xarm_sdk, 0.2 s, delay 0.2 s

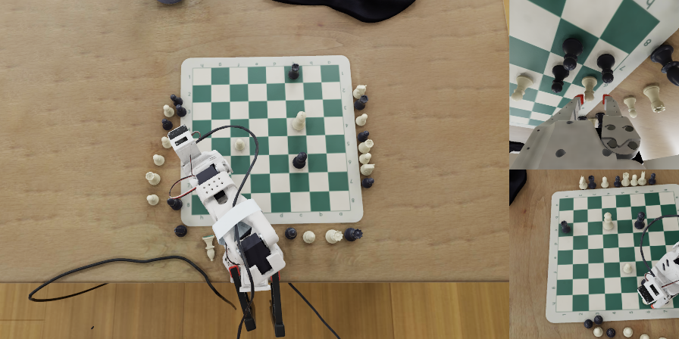R 160 93 38, 37 20 -91, -45 89 1, 23. Camera 1 0 715, 20 -2 -98, -7 -100 1
arm.set_servo_cartesian([160.3, 92.9, 38.2, 179.1, 25.1, -153.8])
arm.set_gripper_position(171)

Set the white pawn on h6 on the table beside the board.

arm.set_servo_cartesian([160.6, 91.7, 37.9, 179.2, 25.2, -153.9])
arm.set_gripper_position(22)
